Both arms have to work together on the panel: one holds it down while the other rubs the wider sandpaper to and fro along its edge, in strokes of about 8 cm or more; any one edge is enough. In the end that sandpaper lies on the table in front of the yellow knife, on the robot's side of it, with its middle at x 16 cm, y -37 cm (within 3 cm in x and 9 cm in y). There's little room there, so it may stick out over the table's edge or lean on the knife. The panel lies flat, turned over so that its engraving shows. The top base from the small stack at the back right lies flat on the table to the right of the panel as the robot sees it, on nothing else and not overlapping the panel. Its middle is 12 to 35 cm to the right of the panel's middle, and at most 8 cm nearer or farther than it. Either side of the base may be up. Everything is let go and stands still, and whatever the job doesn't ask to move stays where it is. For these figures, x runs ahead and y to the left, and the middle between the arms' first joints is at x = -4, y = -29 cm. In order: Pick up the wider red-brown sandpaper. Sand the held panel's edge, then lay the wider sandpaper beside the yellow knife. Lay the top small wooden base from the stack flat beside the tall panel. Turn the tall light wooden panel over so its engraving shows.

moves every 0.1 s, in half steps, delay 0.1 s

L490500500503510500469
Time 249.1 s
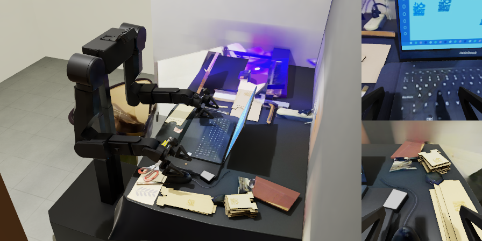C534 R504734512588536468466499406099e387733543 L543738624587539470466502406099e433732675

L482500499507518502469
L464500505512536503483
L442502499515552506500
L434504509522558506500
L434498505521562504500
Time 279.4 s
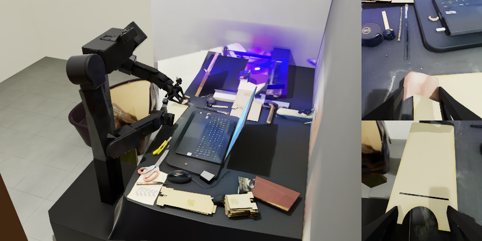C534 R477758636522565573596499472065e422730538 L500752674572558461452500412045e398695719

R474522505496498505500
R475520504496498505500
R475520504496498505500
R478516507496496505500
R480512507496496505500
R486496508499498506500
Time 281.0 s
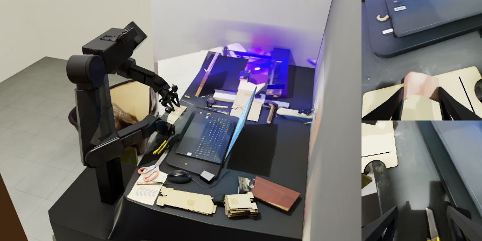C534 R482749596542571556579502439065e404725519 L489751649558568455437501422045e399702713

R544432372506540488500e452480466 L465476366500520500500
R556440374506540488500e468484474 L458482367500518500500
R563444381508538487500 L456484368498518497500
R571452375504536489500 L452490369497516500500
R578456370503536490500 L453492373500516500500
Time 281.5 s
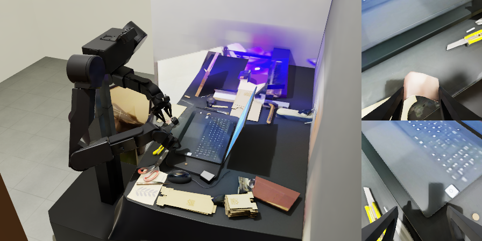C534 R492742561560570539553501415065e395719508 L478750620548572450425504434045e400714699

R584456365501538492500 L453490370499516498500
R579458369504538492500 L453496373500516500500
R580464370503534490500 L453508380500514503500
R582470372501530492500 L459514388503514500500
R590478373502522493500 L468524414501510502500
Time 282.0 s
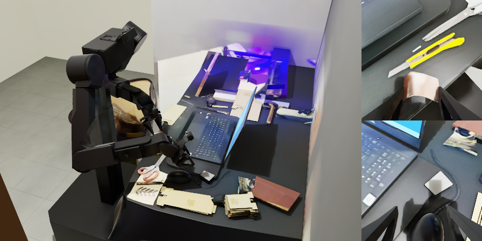C534 R510738525570569517523500403065e401714501 L465751592541574447417506444045e398723680

R598484377504516492500 L480530433
R601492375504514495500 L491538462e524514485
R598498377503510498500 L493536470e531514494
R599504389503510498500 L501522482
R599508399503510498500 L501520494
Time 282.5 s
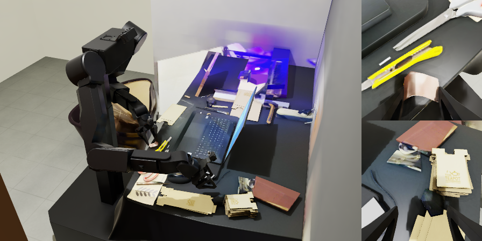C534 R532737491574567508511499401065e419704494 L461757581539574445416505446045e399726672

R594520445503506500500 L504508495
R593526491 L505502494
R576522531506496498500 L506500495e525508506
R556514535506496498500 L506500495e529508508
R537498533502496496500 L502500493
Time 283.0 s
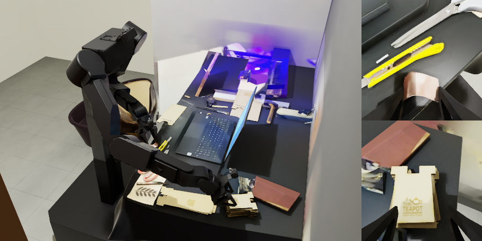C534 R549742476573568504506500400065e441692493 L461759581540574446416505446045e401726673

R527492530 L502500493
R530480540501492492500 L502500493
R530480540502492493500 L504498495
R530480540502494493500 L500498497
R531478539501494492500
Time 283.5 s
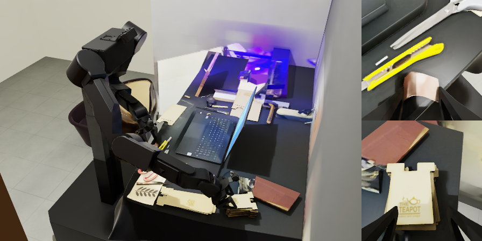C534 R549744475572569504505500400065e443691494 L461759580539574445415506447045e403727674

R526480535501494492500
R516484518501496494500
R508488507
R504494502
R502498503
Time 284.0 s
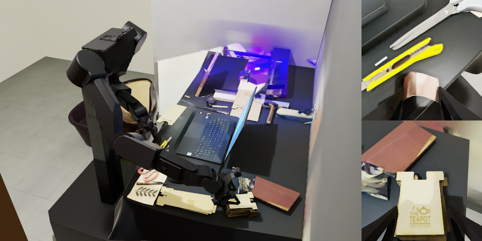C534 R552742479574567506507501400065e445691495 L461759580539574445415506447045e403727674

R502498503
R502498503
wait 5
R504504502500500500475 L500500500501500502514
R510508503500500500475 L502500499500500500513
R514518502500500503488 L502490499499500498508
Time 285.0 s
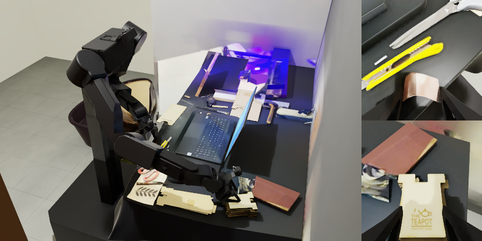C534 R553741480575566506508501400045e446691495 L461759580539574446415505447053e403727674

R513534498 L500484500
R504548495500504507500 L501466502
R492554493500504507500 L502452506500500497500e512502509
R477550490500502507500 L504450532499504486500e509492543
R469544486500504507500 L505456556500508473500
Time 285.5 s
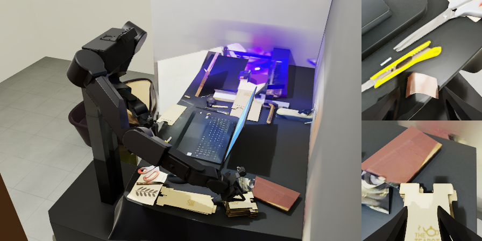C534 R558745482576564507509500400039e452687498 L461753580539574445415506447057e404726676

R466530485499504506500 L504474606507508462500
R457528489499502506500 L493484628506512458500
R454518485 L493490645511512454500
R450516480 L498488641513512453500
R450516480 L496490632515510454500
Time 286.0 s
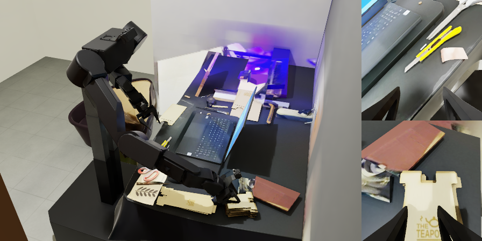C534 R553748483575566507509500400039e447691497 L463746606559555441420539455057e405713704

R450516483 L496498632520508453500
R455510483 L493518625530502450500
R458504484 L492540623541496447500
R468488484 L492552616542490449500
R476472485 L492554616545488447500
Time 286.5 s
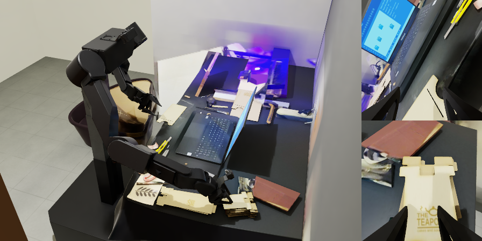C534 R546748482574567507509500400039e438696495 L466742636581526447453583469057e401694721

R478466484 L494564602541488455500
R471472484 L495572594539490461500
R464496485 L502574573532494469500
R464508485 L513578558528496477500
R475508486 L513558538521498484500
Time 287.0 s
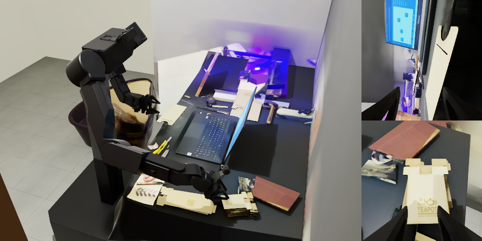C534 R542742481575566507509500400039e432698493 L467752656590503457493600493057e393696716

R482506486 L506546528514496492500
R488504484 L494524512508500497500
R486506485 L496518505
R486506485 L496506501
R485506484 L497506500
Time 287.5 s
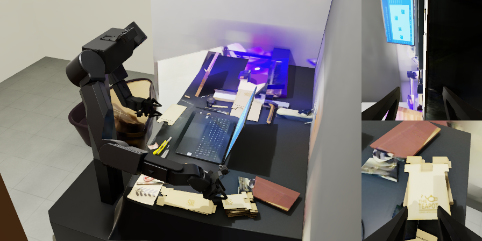C534 R540742481575566507509500400039e430699492 L468758661591500459500600500057e395701712

R488506487 L497504500
R494506495 L497504500
L497504500
L498504501
hold
